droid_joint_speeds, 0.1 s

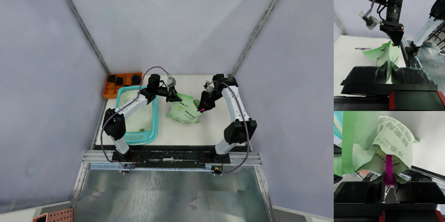R joints 5 94 96 -86 -30 10, 257 -192 238, 4 52 -85, -6 -85 -52, 20. L joints -32 102 83 1 64 7, 312 -66 280, -12 -98 -13, -98 10 16, 10. Camera -162 -7 970, 49 3 -87, 2 -100 -3

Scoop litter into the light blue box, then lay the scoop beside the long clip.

[-0.20, 0.04, -0.12, 0.01, -0.21, 0.84, 1.00, 0.00, 0.01, 0.01, 0.01, 0.01, -0.05, 1.00]
